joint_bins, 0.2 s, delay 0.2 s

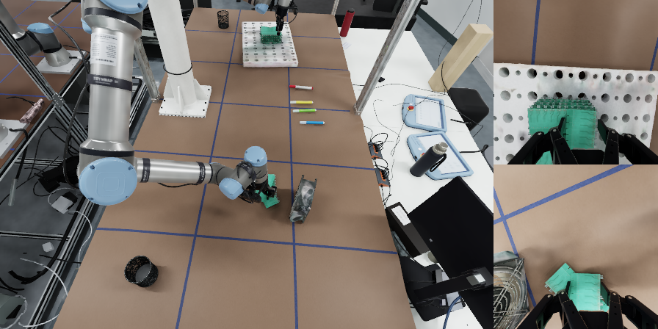R joints 53 -95 87 -44 121 158, 457 -603 14, 12 5 -99, -94 32 -10, 65. L joints -68 -97 -86 -106 -138 -37, 522 631 102, -10 -8 -99, 11 -99 7, 71. Camera 419 -1140 1004, -3 57 -82, 100 7 1

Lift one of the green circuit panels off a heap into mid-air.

132 125 138 120 130 125 160 125 129 120 138 127 131 207
